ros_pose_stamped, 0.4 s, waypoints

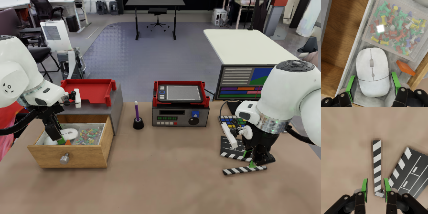R 371 -291 67, 0 0 -100, 99 14 0, 34. L 455 362 108, 5 -7 -100, -87 -49 -1, 67. Camera -9 15 598, 78 -1 -62, -1 -100 0
right_pose: {position: {x: 0.3708, y: -0.2906, z: 0.0666}, orientation: {x: -0.657, y: -0.754, z: 0.000, w: 0.003}}
right_gripper: {position: 0.0341}
left_pose: {position: {x: 0.4548, y: 0.3616, z: 0.1076}, orientation: {x: 0.863, y: -0.504, z: 0.037, w: 0.017}}
left_gripper: {position: 0.0667}

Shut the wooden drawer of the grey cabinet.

right_pose: {position: {x: 0.3726, y: -0.2903, z: 0.0648}, orientation: {x: -0.658, y: -0.753, z: -0.002, w: 0.003}}
right_gripper: {position: 0.0344}
left_pose: {position: {x: 0.4112, y: 0.3487, z: 0.1535}, orientation: {x: 0.934, y: -0.353, z: 0.055, w: 0.008}}
left_gripper: {position: 0.0136}
